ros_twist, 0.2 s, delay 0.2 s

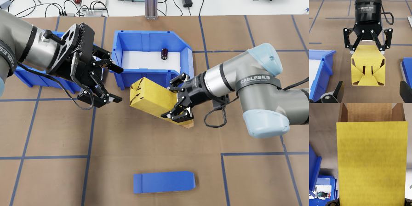R 427 -31 189, 0 70 -72, -100 1 2, 68. L 427 83 314, 0 -71 -71, -100 -1 1, 84. Camera 152 2 771, 44 -1 -90, -2 -100 0

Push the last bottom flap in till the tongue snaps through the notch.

right_twist: {linear: {x: 0.011, y: -0.039, z: -0.046}, angular: {x: -0.17, y: 0.37, z: -0.47}}
right_gripper: {position: 0.050}
left_twist: {linear: {x: 0.000, y: 0.000, z: 0.000}, angular: {x: 0.00, y: 0.00, z: 0.00}}
left_gripper: {position: 0.085}
